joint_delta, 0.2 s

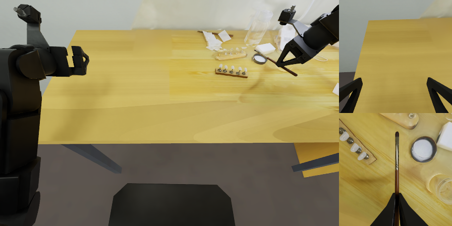R joints -68 58 72 -89 -79 10 73, 594 -317 69, 20 18 -96, 63 -78 -1, 5. L joints 13 -27 1 119 24 11 -75, 563 310 95, 82 0 -58, 0 -100 0, 99. Torso joints 140. Base. Camera 221 24 386, 51 0 -86, 1 -100 1

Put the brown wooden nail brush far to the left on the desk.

R497465502493507454508495 B500500500
